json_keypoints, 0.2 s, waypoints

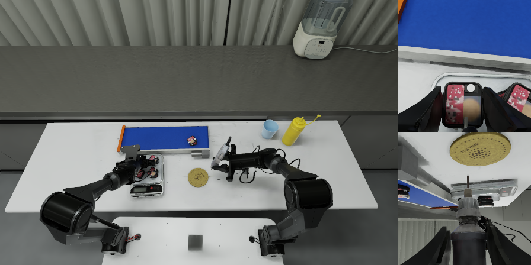R 267 -87 130, 15 84 -51, -98 18 0, 33. L 310 252 80, 66 9 -75, 11 -99 -2, 36. Camera -133 -25 933, 57 1 -82, 1 -100 0
{"right": {"points": [248.6, -188.3, 191.3, 293.1, -91.8, 129.8, 241.2, -82.3, 129.8]}, "left": {"points": [231.2, 241.5, 170.0, 313.0, 223.9, 79.4, 306.9, 279.9, 80.6]}}

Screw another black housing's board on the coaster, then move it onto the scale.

{"right": {"points": [249.1, -187.5, 191.5, 280.7, -88.6, 129.6, 253.1, -83.7, 129.7]}, "left": {"points": [232.0, 241.9, 165.5, 313.8, 230.5, 75.6, 308.7, 275.2, 76.6]}}
